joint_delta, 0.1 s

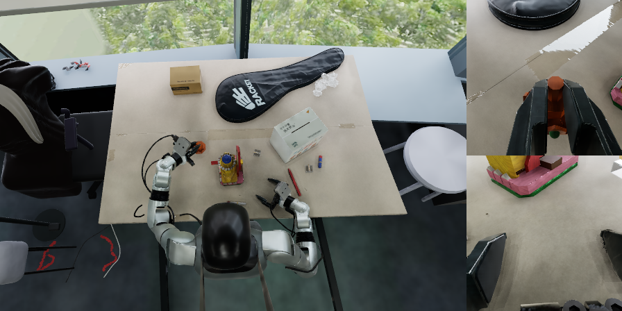R joints 16 -33 -8 -15 24 8 52, 214 -148 18, 59 74 -33, 75 -65 -12, 82. L joints -40 40 -7 6 -24 39 -39, 394 113 85, 65 -64 -41, -71 -71 0, 12. Camera 3 -15 1039, 33 -2 -94, -6 -100 0

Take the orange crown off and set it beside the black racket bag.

L525472479564537408506488
